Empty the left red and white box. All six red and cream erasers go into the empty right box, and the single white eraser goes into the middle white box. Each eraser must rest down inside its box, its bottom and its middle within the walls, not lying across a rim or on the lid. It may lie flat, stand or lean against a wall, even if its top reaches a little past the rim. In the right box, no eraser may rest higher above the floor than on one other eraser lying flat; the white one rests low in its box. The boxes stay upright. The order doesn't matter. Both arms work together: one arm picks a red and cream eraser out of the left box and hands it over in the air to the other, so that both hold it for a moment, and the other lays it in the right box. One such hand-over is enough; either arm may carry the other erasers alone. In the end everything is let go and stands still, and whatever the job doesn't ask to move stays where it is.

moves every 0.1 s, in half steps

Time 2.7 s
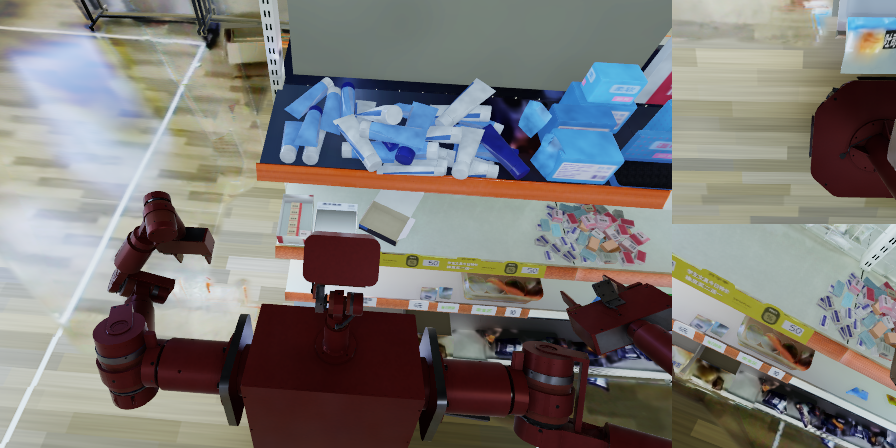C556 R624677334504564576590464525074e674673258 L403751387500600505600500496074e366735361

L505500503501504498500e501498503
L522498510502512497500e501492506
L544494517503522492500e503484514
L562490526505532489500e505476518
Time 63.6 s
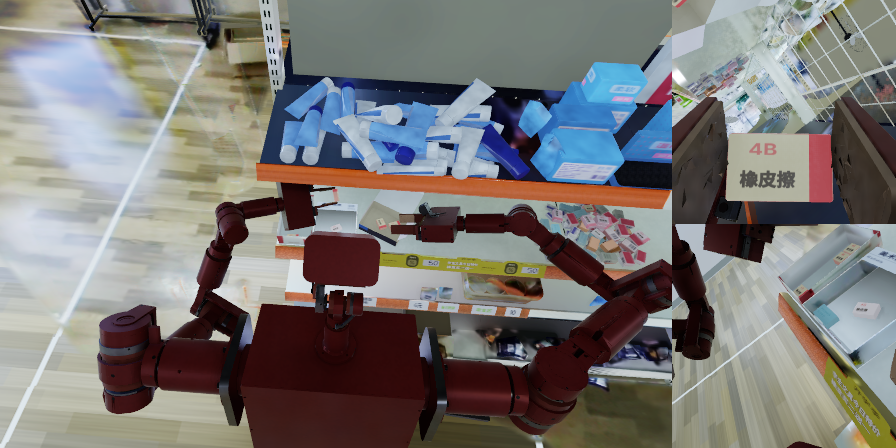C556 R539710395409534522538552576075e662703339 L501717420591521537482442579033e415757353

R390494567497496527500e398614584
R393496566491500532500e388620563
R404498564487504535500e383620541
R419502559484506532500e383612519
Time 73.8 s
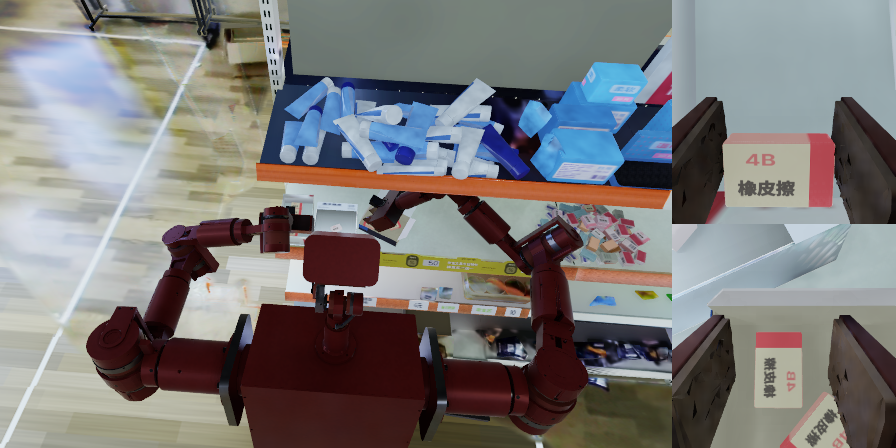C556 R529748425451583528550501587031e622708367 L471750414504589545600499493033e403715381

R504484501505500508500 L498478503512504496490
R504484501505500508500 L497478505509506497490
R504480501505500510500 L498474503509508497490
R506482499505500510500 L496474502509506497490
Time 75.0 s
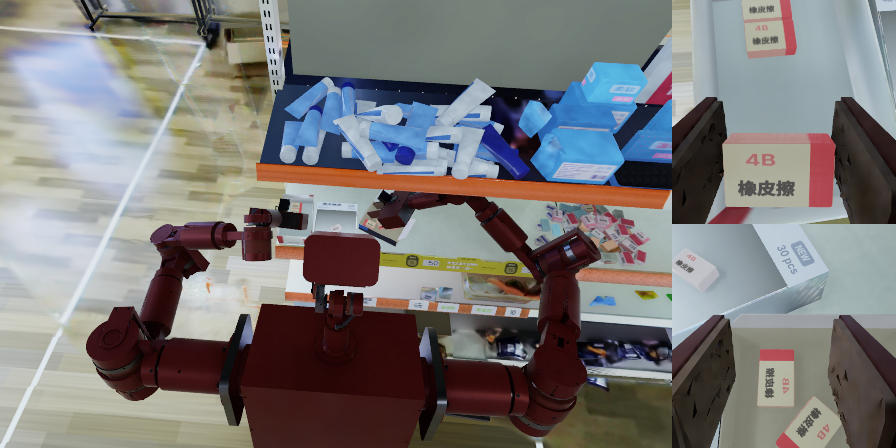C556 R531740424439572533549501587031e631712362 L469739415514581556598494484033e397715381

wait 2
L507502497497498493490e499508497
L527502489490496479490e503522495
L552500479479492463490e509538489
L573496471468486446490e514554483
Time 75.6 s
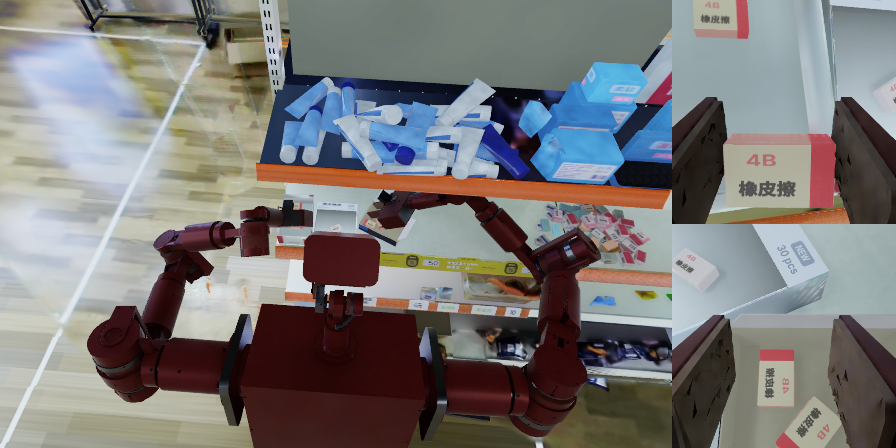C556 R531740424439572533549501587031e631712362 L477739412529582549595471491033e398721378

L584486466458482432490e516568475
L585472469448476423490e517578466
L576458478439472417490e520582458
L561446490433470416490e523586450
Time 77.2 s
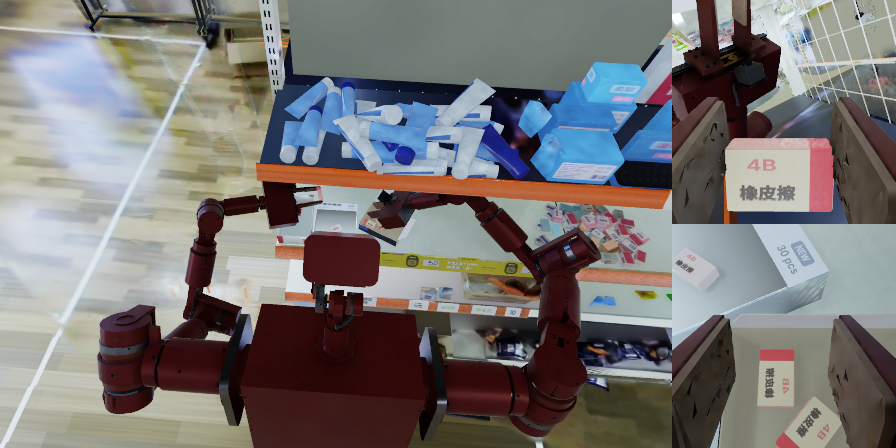C556 R531740424439572533549501587031e630712362 L492717420596510526480461590032e409759351

R484498495496500507500e496508499
R445490478485500526500e484528499 L500500500500500500490
R403472463470500550500e468552498
R380452458456502567500e454570494 L500500500500500500504
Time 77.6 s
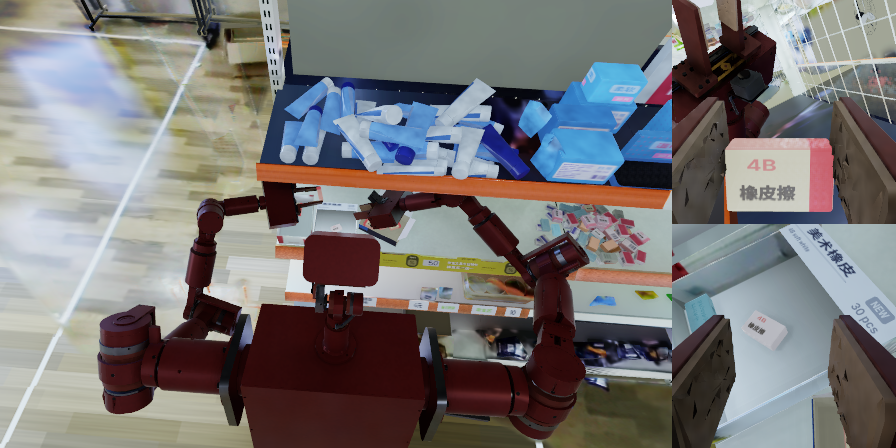C556 R516735419422558523546528584031e626720362 L492717420596510526480461590032e409759351

R383428464447506578500e445580486
R404414483441510583500e442584479 L500500500500500500490
R435416508440514581500e442580472
R466430526444514568500e448570471 L500500500500500500504
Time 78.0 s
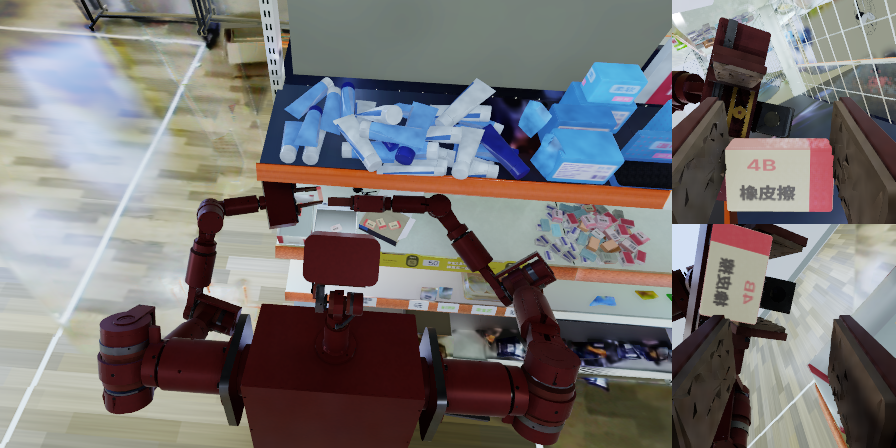C556 R498717418402511516518580556031e615736357 L492717420596510526480461590032e409759351

R489450531453512553500e457552474
R499474523472508532500e476532482 L500500500500500500490
R501494510491504511500e490512493
L500500500500500500504
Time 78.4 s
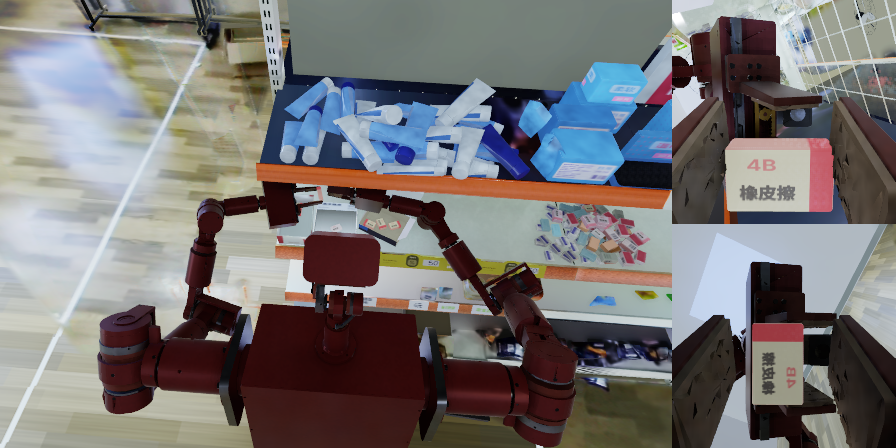C556 R498712422402494521503591541031e609742354 L492717420596510526480461590032e409759351

hold
L500500500500500500490
hold
R489502495500498500504 L500500500500500500504
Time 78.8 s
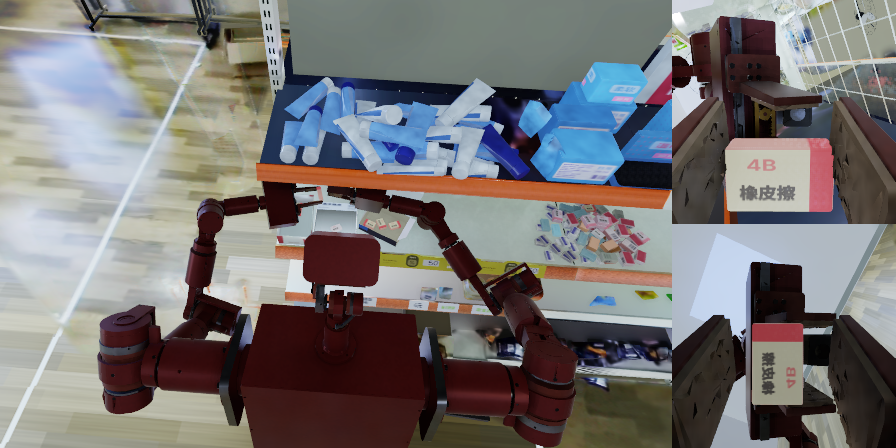C556 R497712422402494521503591540032e609742354 L492717420596510526480461590032e409759351

R481502492
R481502492 L500500500500500500490
R482504495
R481502497 L500500500500500500504e482500502
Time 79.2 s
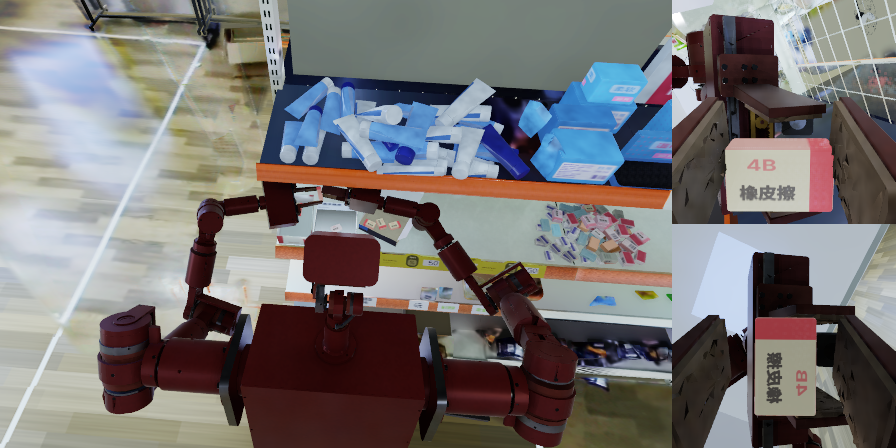C556 R494712421402494520503591541034e607743354 L492717420596510526480461590032e409759351

R483502496 Le479498503
R489502498 L498502499500500500490
R496500499500500500479
R500500500500500500479 L500500500500500500504
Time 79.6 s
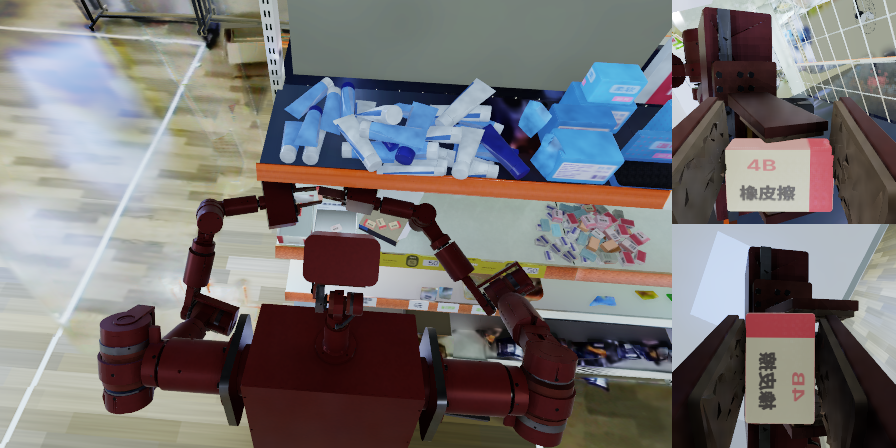C556 R492712420402494520503591541021e605743354 L491716420596510526480461590032e407759351

R500500500500500500492
R500500500500500500492 L499500502500500500490
R500500500500500500492
L500500500500500500504
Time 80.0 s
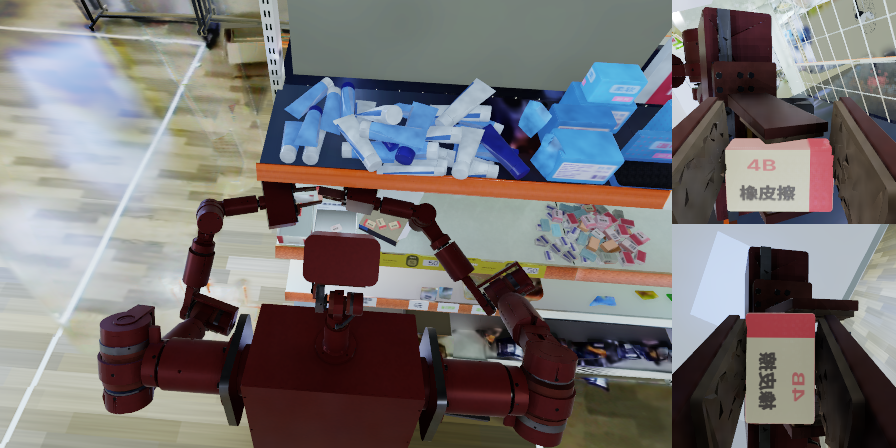C556 R492713420402494520503591541021e605743354 L491716420596510526480461590032e407759351

hold
L500500500500500500515
L500500500500500500515
hold
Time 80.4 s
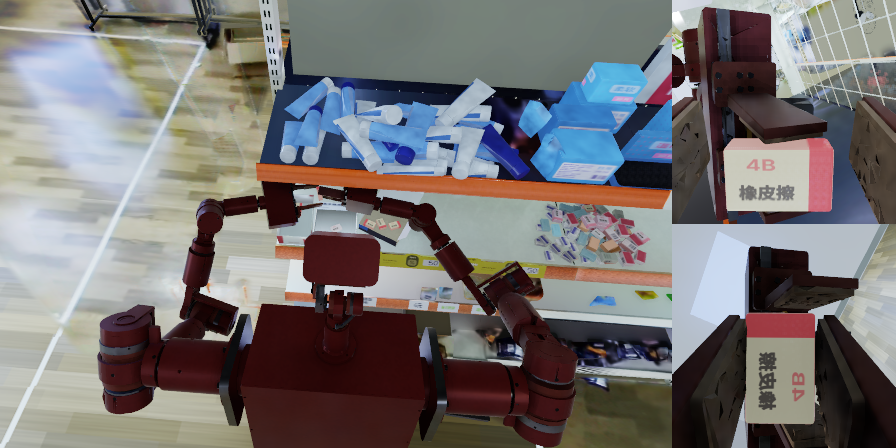C556 R492713420402494520503591541021e605743354 L491716420596510526480461590047e407759351

hold
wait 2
R507490500501502498490 L496492499500498500500
R513480502 L491484496501496503500
R515476503501504498490 L491480496
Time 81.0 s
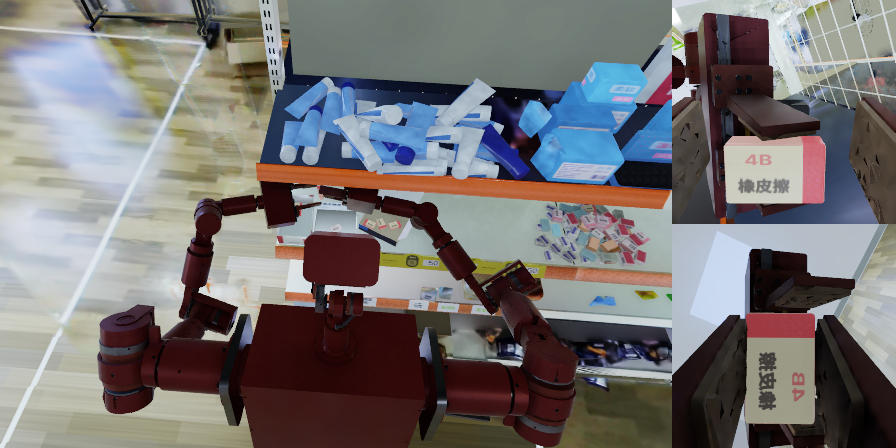C556 R493710420402495521504591540021e607741355 L490714419596510527479461590047e406759352

R514476500 L491480496501498503500
R512480500 L491484496501496503500
R506492502 L496492499
hold
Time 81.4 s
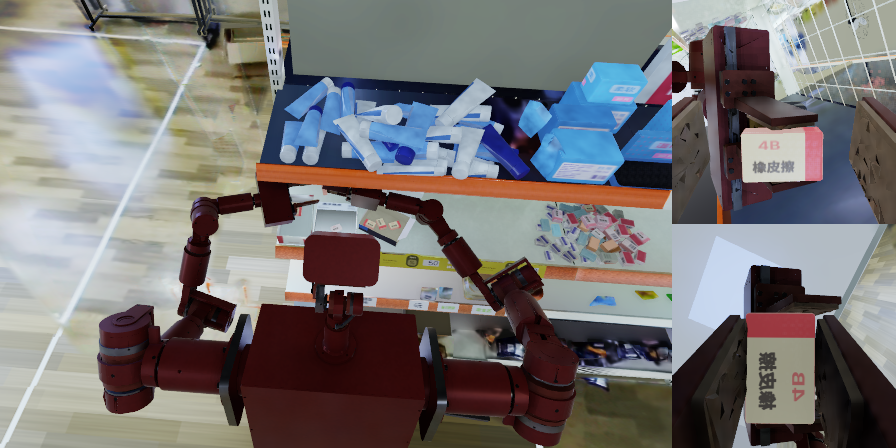C556 R495706420403495522504591541020e610739356 L489711419595511529478461589047e405758353

hold
hold
R502508494508500491490e511492505
R509530479527494470490e530472512
R529562471548488445490e549452520
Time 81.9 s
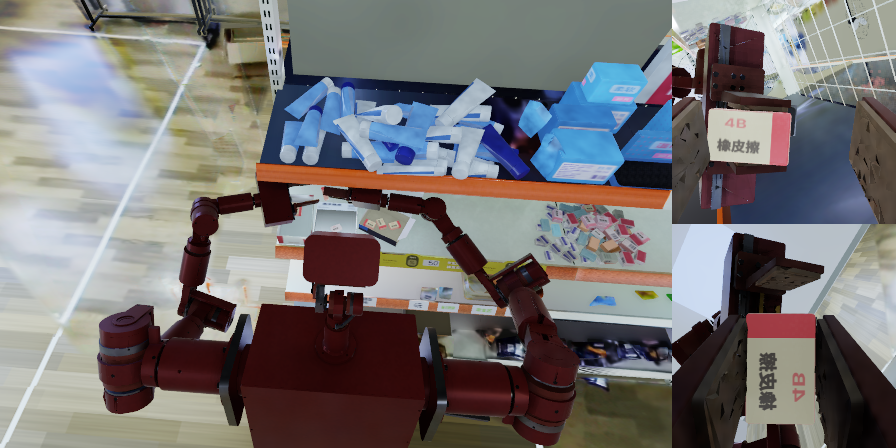C556 R496712417402508519517582554020e614735358 L489711419595511529478461589047e405758353

R560590477561484425490e565434521
R598606497564484413490e572420518
R634600521561488411490e572416511
R652578534550492416490e565422502
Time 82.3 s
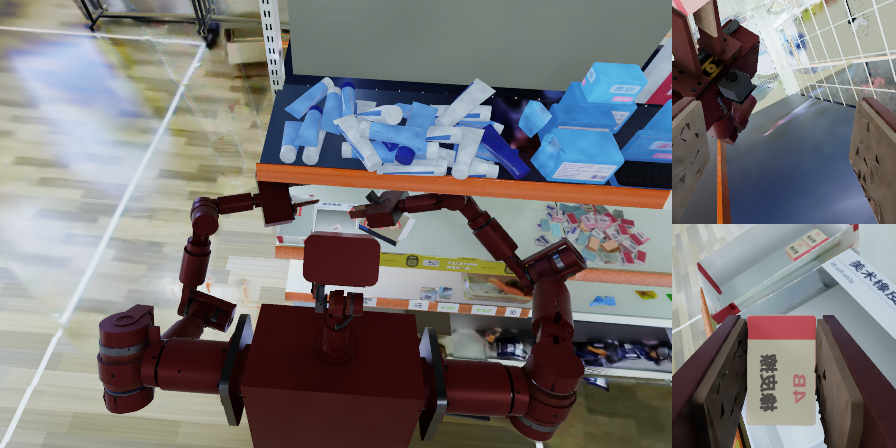C556 R515731416418552522544534583020e628721361 L489711419595511529478461589047e405758353

R638552537536496433490e550438499
R591524526522498459490e531462496
R535506508507500485490e511486498
R506500502
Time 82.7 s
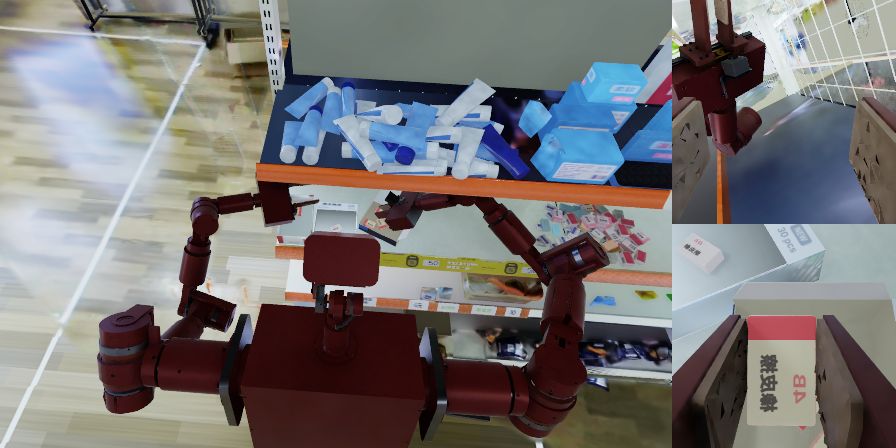C556 R536738422439572532549502587020e635712360 L489711419595511529478461589047e405757354

hold
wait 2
L504502498504502505500e498496503
L514508493518504516500e493488515
L526516486534508532500e487474527
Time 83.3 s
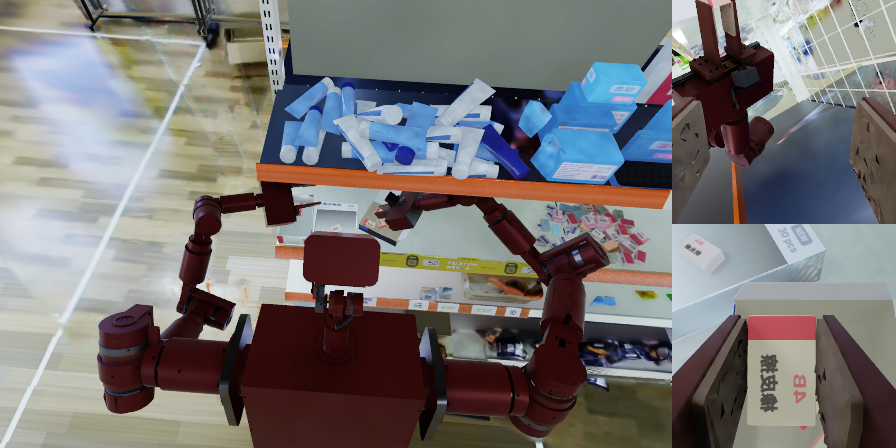C556 R536738422439572532549502587020e635712360 L491713418594518528484450585047e404755356

L531526485546514547500e481460540
L529538488558518557500e477448550
L520548494566520567500e473440552
L505556503571522575500e472430554
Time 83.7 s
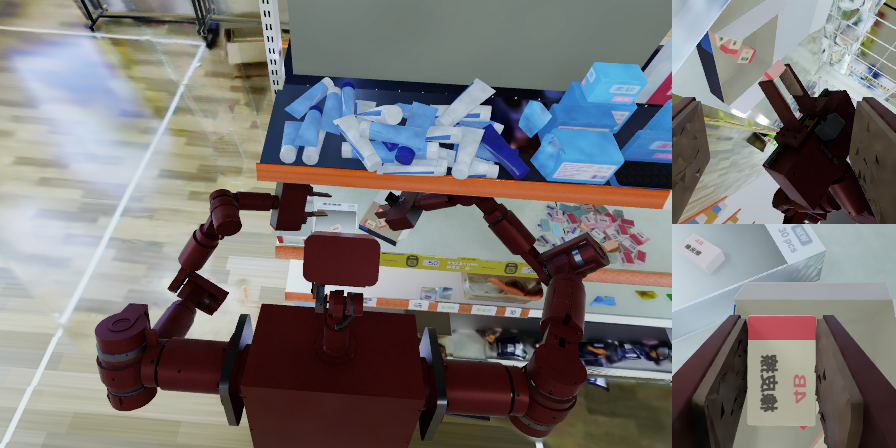C556 R536738422439572532549502587020e635712360 L497723415583547530527419553047e400743366

L485560516573524579500e470426550
L466562530569526581500e471422545
L449554541565526583500e474420540
L435544548560522580500e477424532
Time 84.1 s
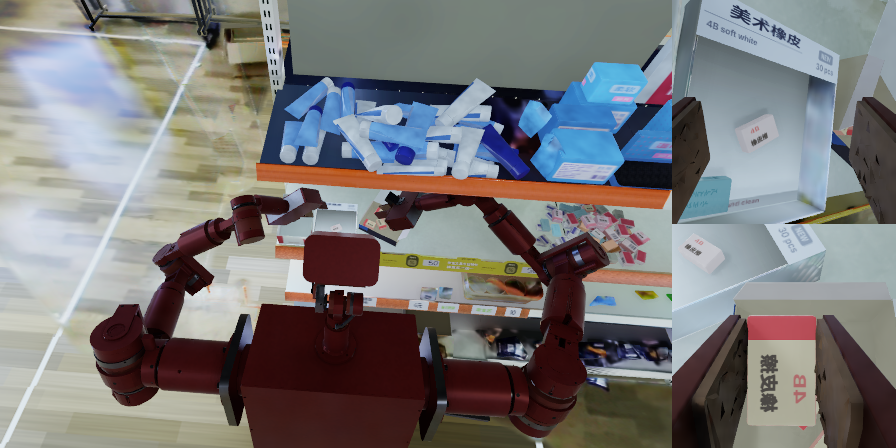C556 R536738422439572532549502587020e635712360 L490735421557569545575434506047e394729375

L427532550552520574500e476430525
L425522549542518568500e480436520
L434510543532514557500e486448515
L448504533522508540500e491462511
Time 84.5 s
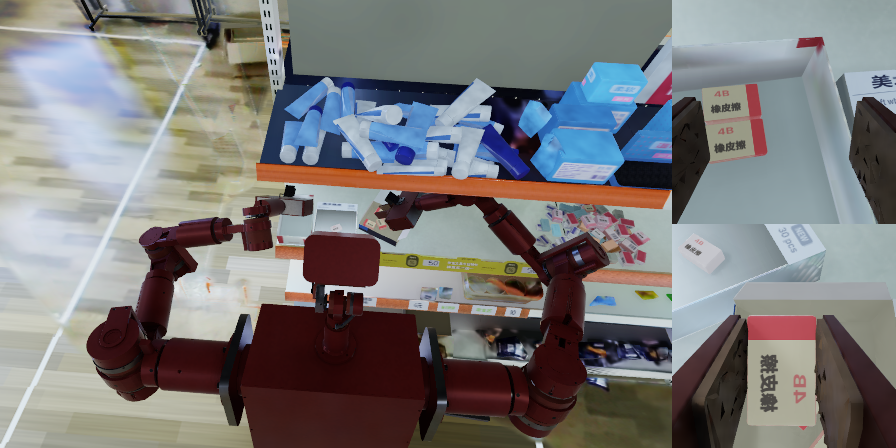C556 R536738422439572532549502587020e635712360 L474740431525573564597486478047e390715379

L469500518512504522500e494478506
L488500507503502509500e499492502
hold
hold
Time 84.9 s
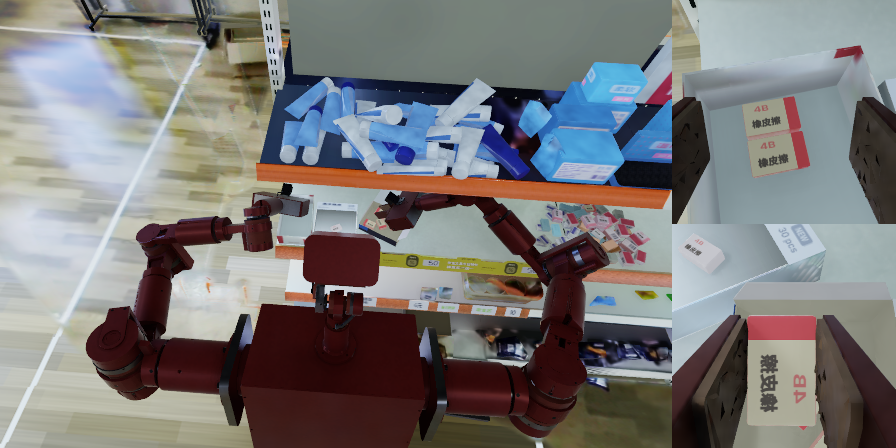C556 R536738422439572532549502587020e634712361 L471740433520572566597494476047e389713380

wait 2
R492510502499500494490 L502510501498494503500
R485520505495500490490 L504522501494490506500
R485516505494500491490 L504520501495492504500
R486516503494500491490 L504520501495492504500
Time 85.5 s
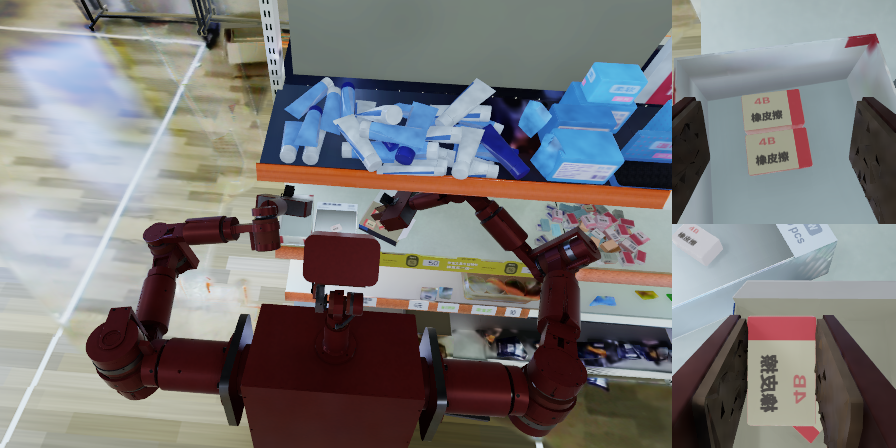C556 R533742422443577529548503587020e630711363 L471744434514575565598497483047e393713381

R488520504493500488490 L504526501494490506500
R491514503497500491490 L503518499495492504500
R489514502497500491490 L502520501495492504500
R488522504493500488490 L502526501493490503500
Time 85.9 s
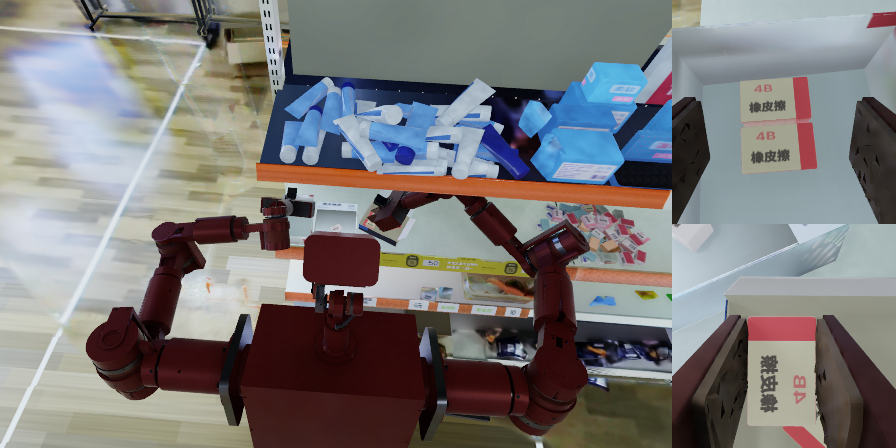C556 R531746423450582526549502587020e624709366 L472748434507577563599499490047e398713381

R491514503495500492490 L501518498496494502500
R492514502495500490490 L500518500496494502500
R492520502493500486490 L499524502494492501500
R492520502494500487490 L500524500494494501500
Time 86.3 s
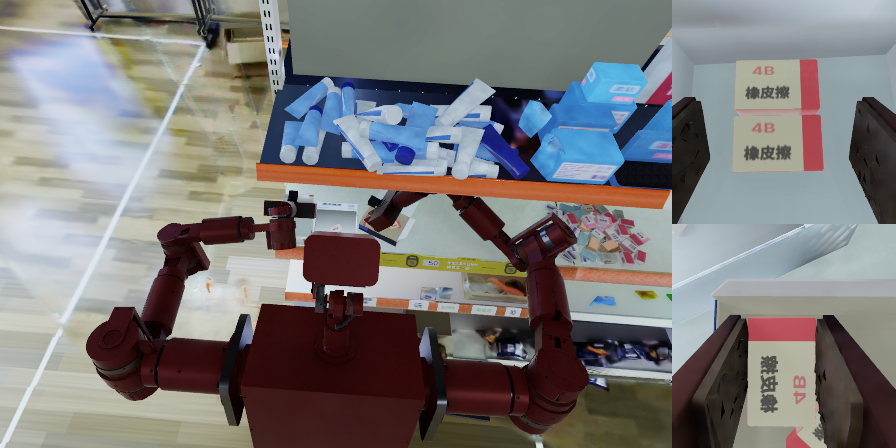C556 R529750424457588522549502587020e617707368 L472753434503580560600500495047e401714381

R494520501495500485490 L500522500494496501500
R497512501497500491514 L500512500497498501478
R497502501498500499510 L500504500498500499478
L500502500498500499492
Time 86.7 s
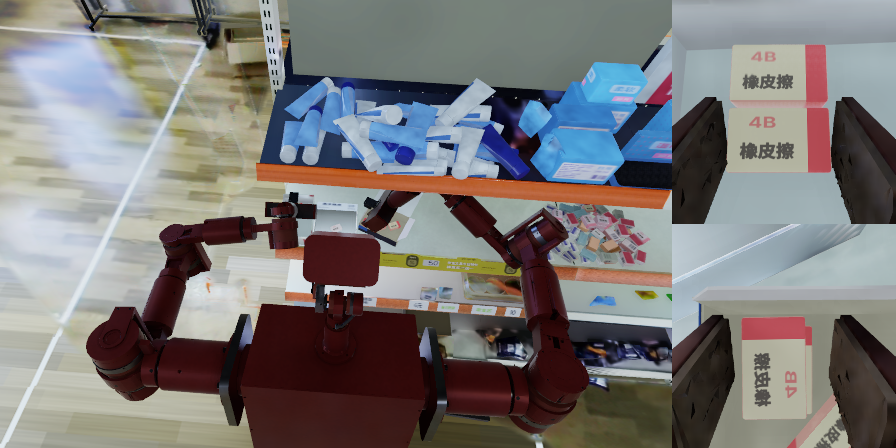C556 R528752424462590520549501587031e613705370 L472755434502581559600500496034e402715381

L500500500500500500492
L501500498500500500492
hold
R502490501503500507500 L500490500503500499490
R503480502506500513500 L500478500
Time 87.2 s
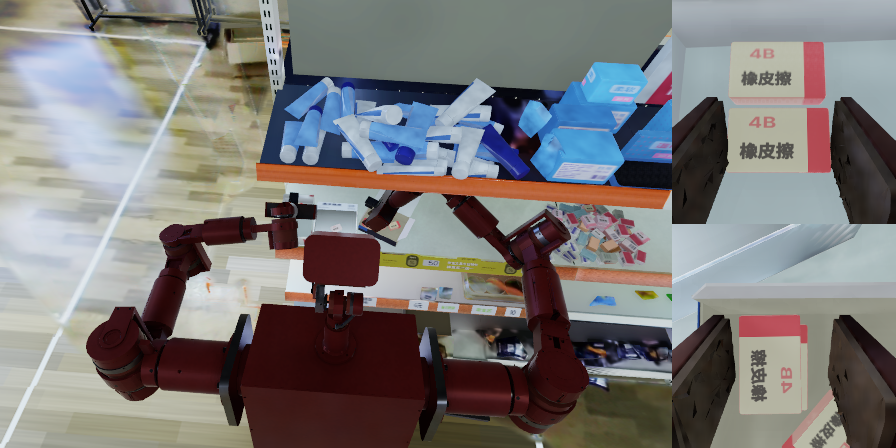C556 R528751424459589522549501587031e615706369 L472754434502581559600500496033e402714381

R505478503507500514500 L500472500504504501490
R503478502508500513500 L500470500507506500490
R503480502508500513500 L500472500507506500490
R502480504507500514500 L500472500506508499490
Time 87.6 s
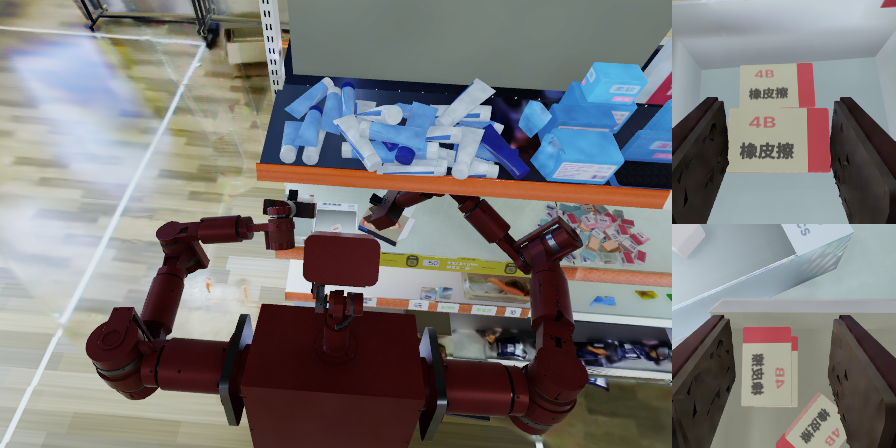C556 R529746425450582527548501587031e621708367 L472749433505578562600501491032e400712381

R502488501505502508500 L499482502504504498490
R502488501503502507500 L499484502506504499490
R502480501505500510500 L502476501506508499490
R502486501505500508500 L502480501503506499490
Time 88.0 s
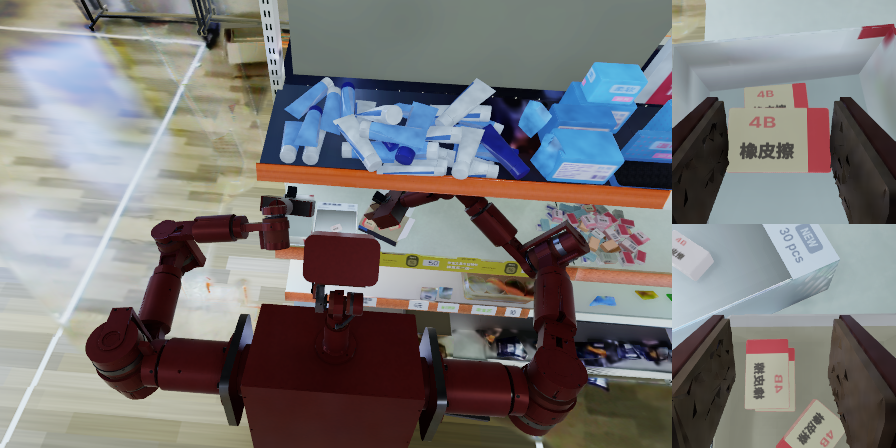C556 R529743425445578530549501587031e625710365 L472745434508576564599500487032e398711382

R502488501505500508500 L500480500506506499490
R502482501506500509500 L500474500507508497490
R502488501504502505500 L499482502504506498490
R500496500 L499494502
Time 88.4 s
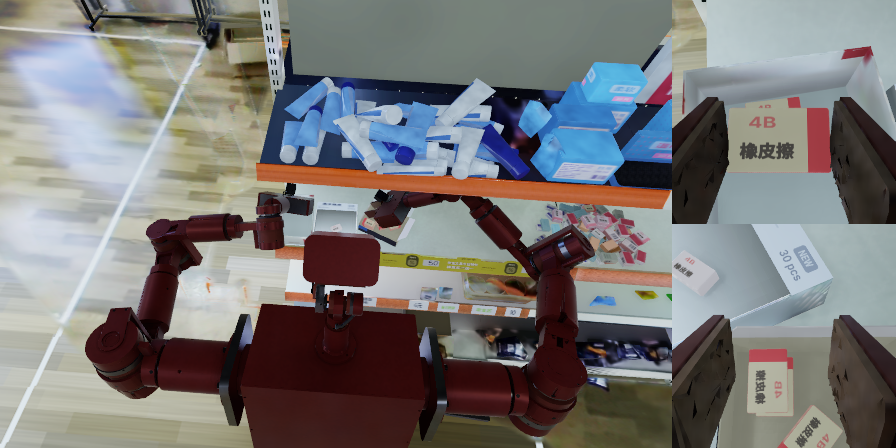C556 R529740425442574532549501587031e628711364 L472741434512574566599499483032e395710382

hold
hold
hold
R509496494498498506500e513508492
R531486477497496515500e544524473
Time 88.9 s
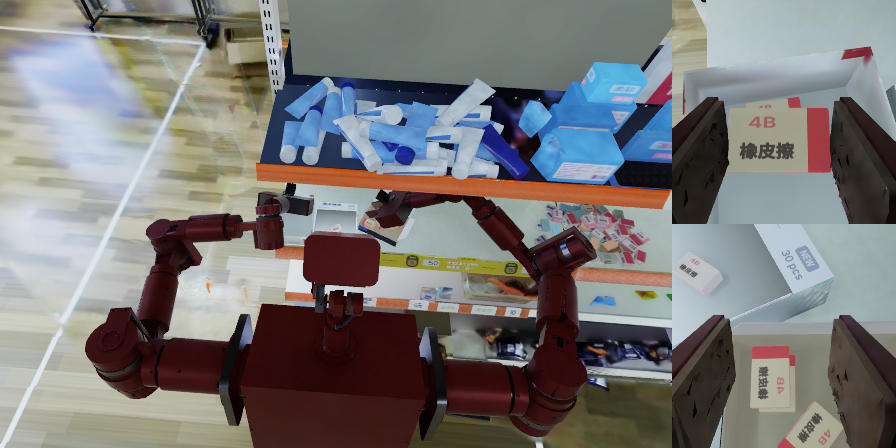C556 R530739424440573532549502587031e629712363 L472741434512574566598499483032e395710382

R561474458496496524500e576538449
R585464439498496529500e601544425
R598458423501494527500e612536406
R598460411506494520500e605522397
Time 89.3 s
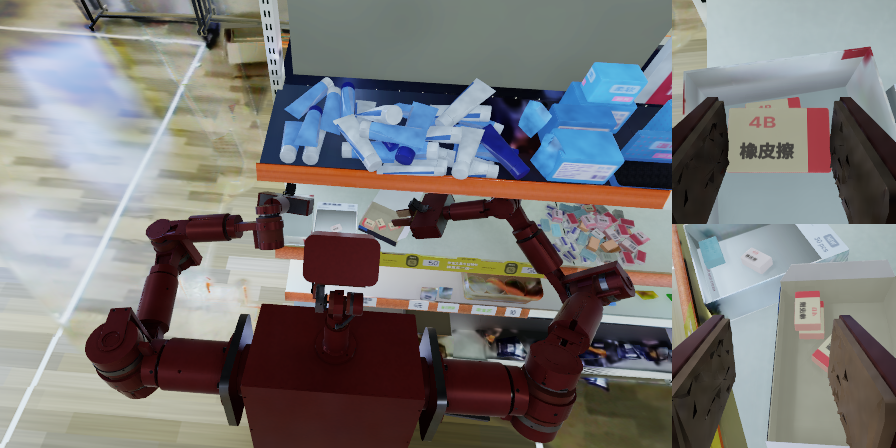C556 R549730409424558528543512590031e651720346 L472741434512574566598499483032e395710382

R584470407506494513500e592508400
R562480419505492508500e570496419
R535490449503496502500e540492450
R514498483e514496483
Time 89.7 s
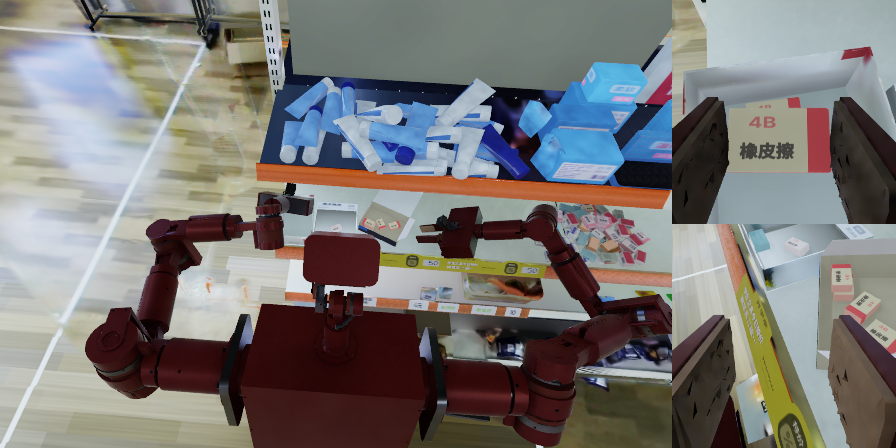C556 R560726395420553527538511592031e664720331 L472741434512574566598499483032e395710382

hold
hold
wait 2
L512498500500502500490e506496502
L539498499503508499490e518486505
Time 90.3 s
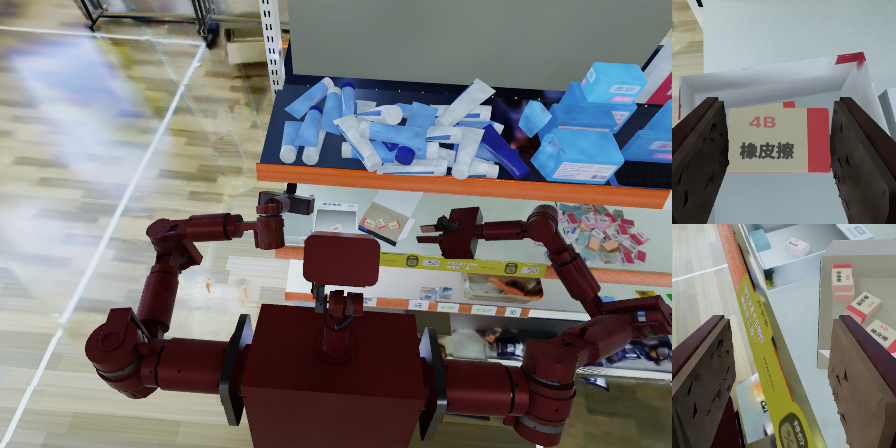C556 R560725395420553527538510592031e664720331 L474740434514573567598499481032e397709382

L573496498504516498490e529476507
L601492494505524496490e541466510
L624490490508528495490e551456509
L637492484510532495490e559448508
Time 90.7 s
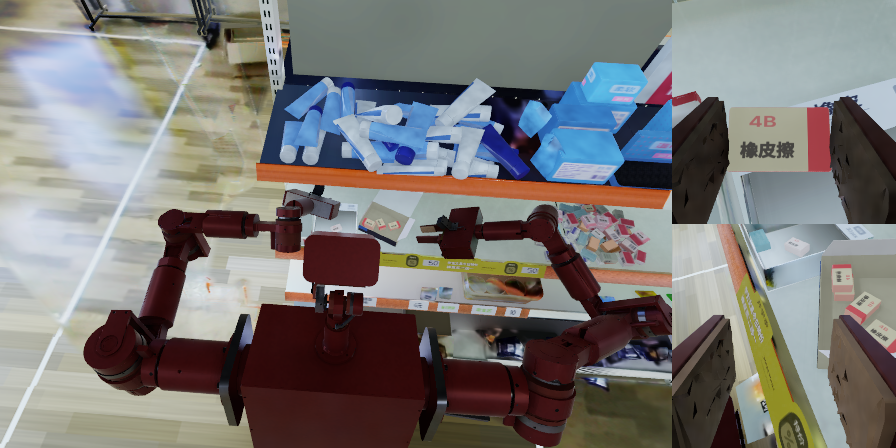C556 R560725395420553527538510592031e664720331 L498739432528569566593498463032e406701384

L641492477510534495504e563444503
L637492472509534497500e568442499
L631494468509534497490e568444494
L621496469511534498490e564446489
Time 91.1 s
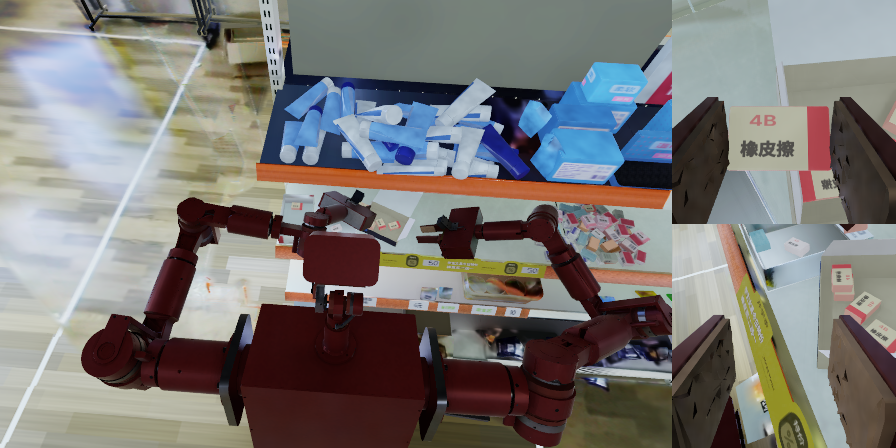C556 R560725395420553527538510592031e664720331 L527738426547563561580499439032e420689383

L605498471510530499490e562450485
L587498473509526501504e554456483
L567498477509522501500e544464483
L547498483506516499490e532474487
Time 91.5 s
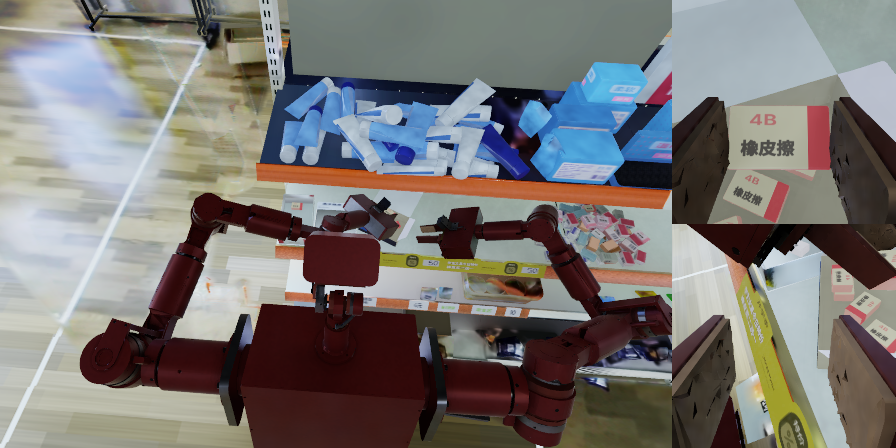C556 R560725395420553527538510592031e664720331 L544738421558560555567503426032e431681380

L527498491503508499490e519486493
L509498497502502501504e509496497
L503500499
L500502500500500500490
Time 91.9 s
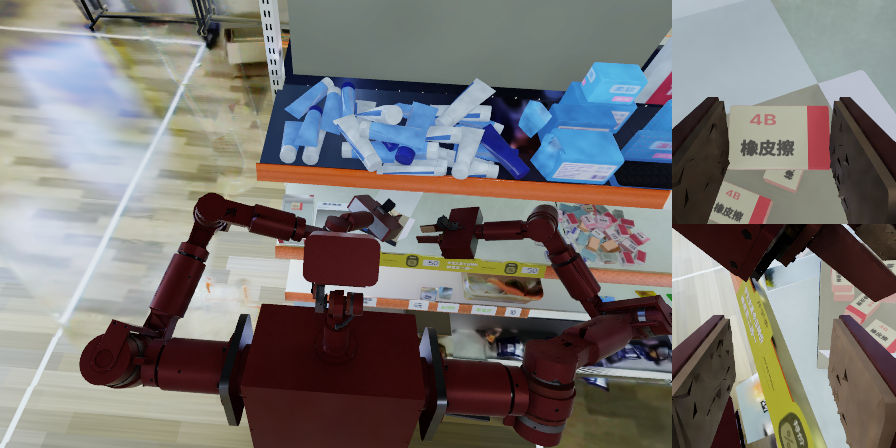C556 R560725395420553527538510592031e664720331 L546738420559559555565504424032e433679379

hold
L500500500500500500504
L503510502494510506500
L505522503488518511490
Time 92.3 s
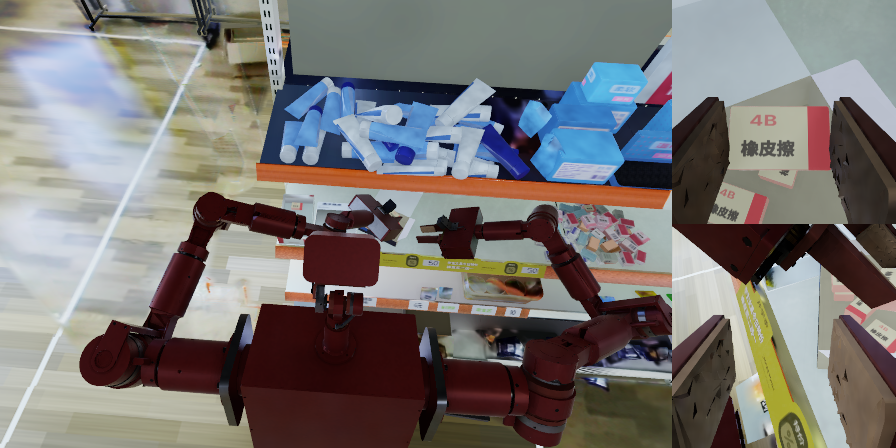C556 R560725395420553527538510592031e664720331 L547740420560563549561504421032e434678379

L504522505486518510490
L506524502486518510504
L506524502488516511500
L504524501489514510490
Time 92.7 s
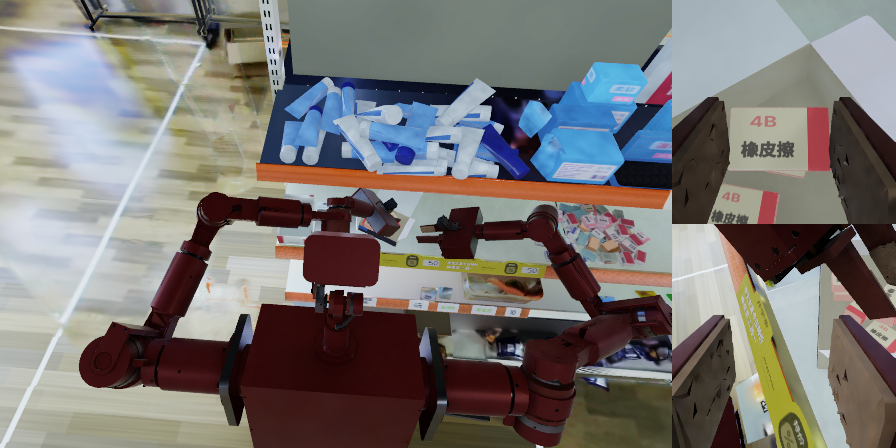C556 R560725395420553527538510592031e664720331 L547745422559572536548503413032e437677377

L503524499489514510490
L503526499491512511504
L504526498493510507500
L502524497494510506490
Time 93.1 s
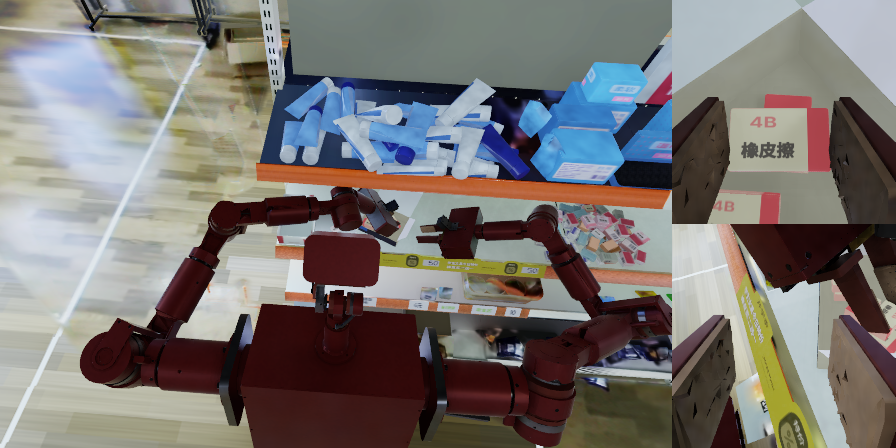C556 R560725395420553527538510592031e664720331 L548750422557578526539502408032e441683377

L501514498495504504514
L501504498499500502511
hold
hold
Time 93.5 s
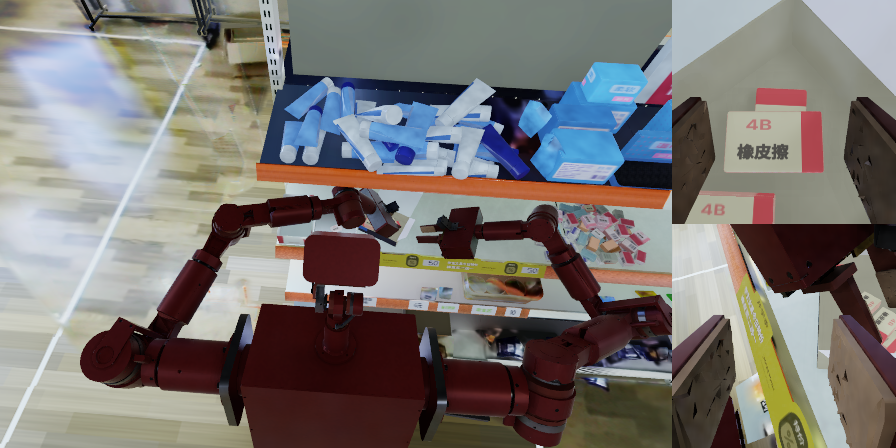C556 R560725395420553527538510592031e664720331 L548751422556579524538501408043e442685376

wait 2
L496490502502494497500
L495480504504486493500
L495474504507484493500
L497472501508484491500
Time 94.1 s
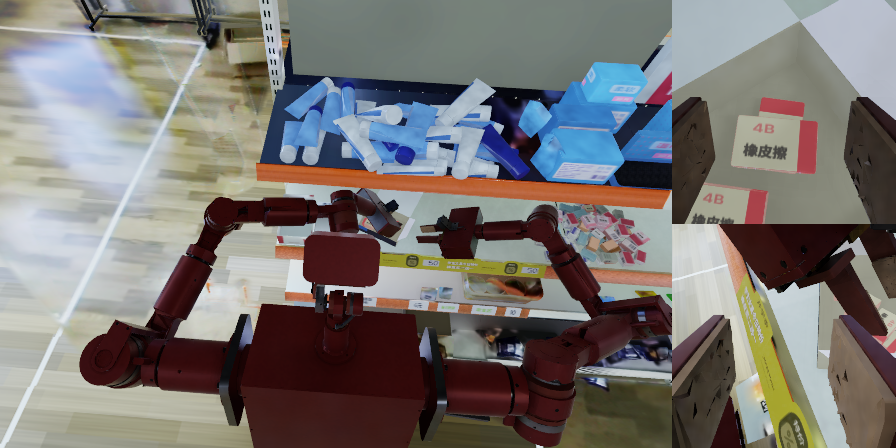C556 R560725395420553527538510592031e664720331 L548747421558575532549500413043e439679377

L497480501506492494500
L497480498507492497500e492486502
L497476498509484494500e493480500
L497478498508488495500
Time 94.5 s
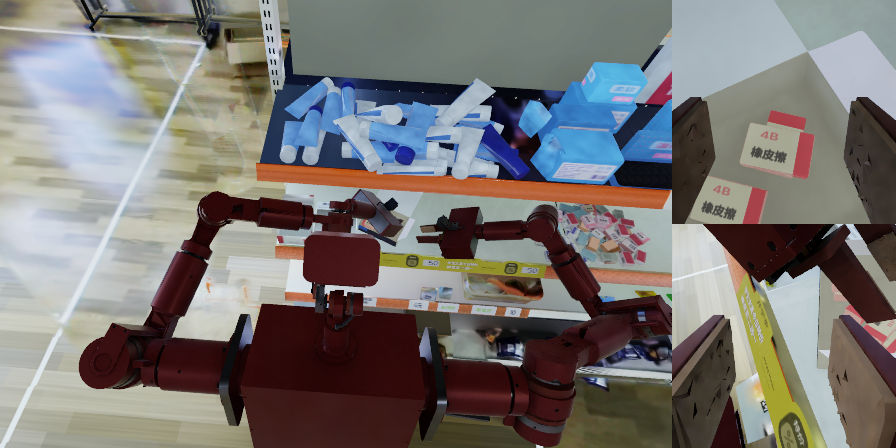C556 R560725395420553527538510592031e664720331 L548743421558571540556501417043e438674377

L498478496508488495500
L497476493507484493500
L499474494509486494500
L499472494510486495500
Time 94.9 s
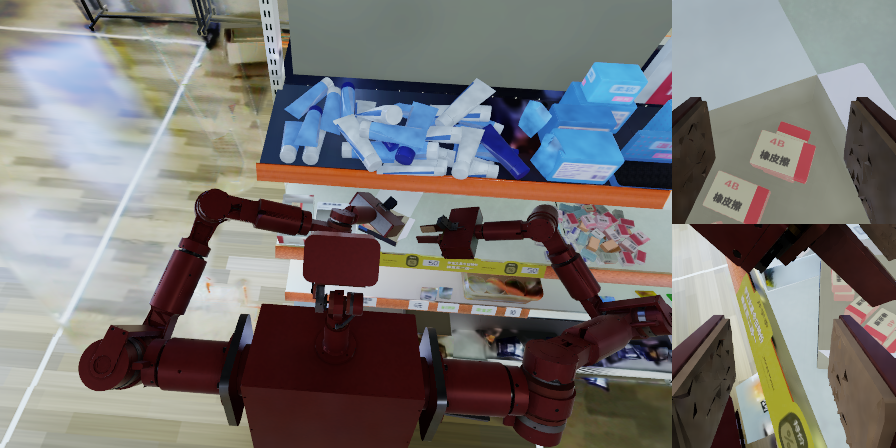C556 R560725395420553527538510592031e664720331 L546737420555565552567503426043e437671376

L496472495510484495500
L496474495509484497500e506506499
L499488497506494499500e503510502
hold
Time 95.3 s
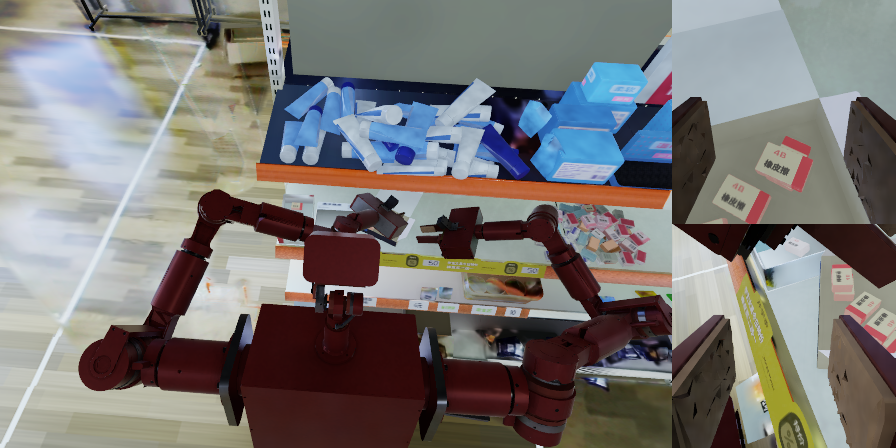C556 R560725395420553527538510592031e664720331 L546732419552561559572505431043e438671376

hold
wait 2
L470506516497490501500e488494504
L391518558491468503500e452476512
L300528592485444505500e411460519
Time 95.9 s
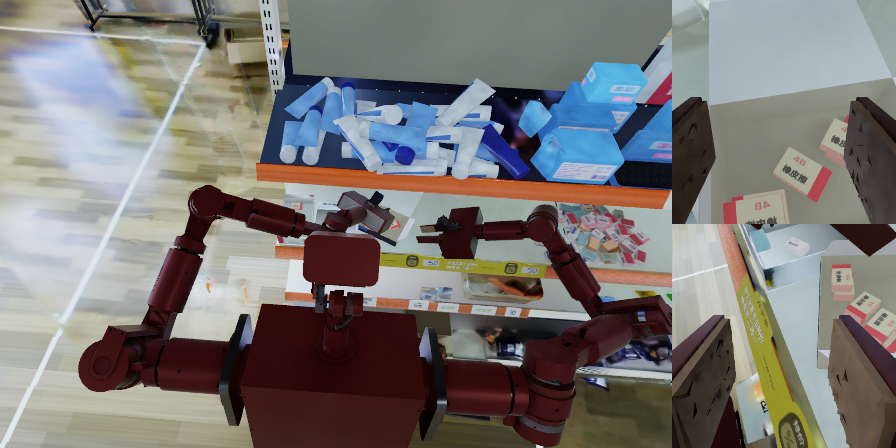C556 R560725395420553527538510592031e664720331 L530736427541565564583503444043e431668377

L237528596483426504500e386450517
L221524574485424505500e381452506
L258516543489434502500e396460499
L346508517493458500500e434476495
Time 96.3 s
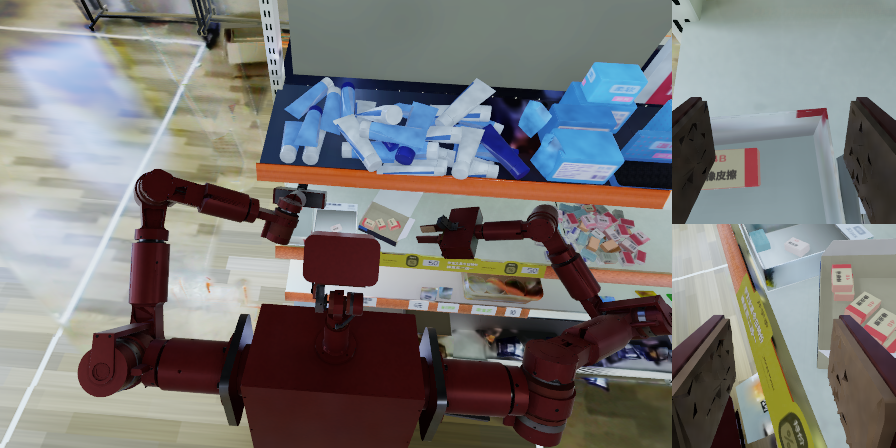C556 R560725395420553527538510592031e664720331 L477741441504572569600501492043e410659379

L440502504497484501500e473490497
L490500501
hold
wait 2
L501512498496502499504
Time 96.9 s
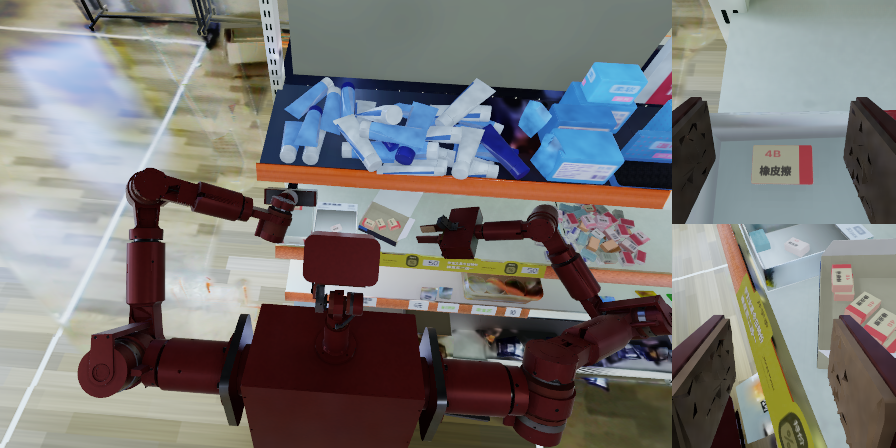C556 R560725395420553527538510592031e664720331 L472742441502573568600501496044e407658378

L502524497493502500500
L499520497
L499520497496500499500
L501526498493500500500
